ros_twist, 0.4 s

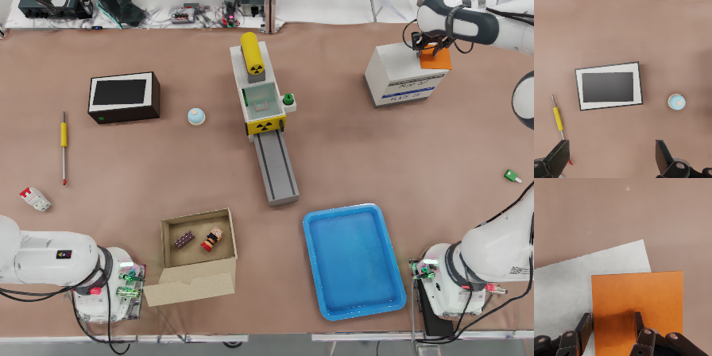R 691 -526 183, 0 -16 -99, -5 -99 16, 45. L 591 510 461, 6 2 -100, 0 -100 -2, 84. Camera -86 18 1053, 35 1 -94, -1 -100 -1

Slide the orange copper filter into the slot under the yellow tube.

right_twist: {linear: {x: -0.001, y: -0.008, z: 0.031}, angular: {x: 0.00, y: 0.00, z: 0.01}}
right_gripper: {position: 0.044}
left_twist: {linear: {x: 0.000, y: 0.000, z: 0.000}, angular: {x: 0.00, y: 0.00, z: 0.00}}
left_gripper: {position: 0.084}
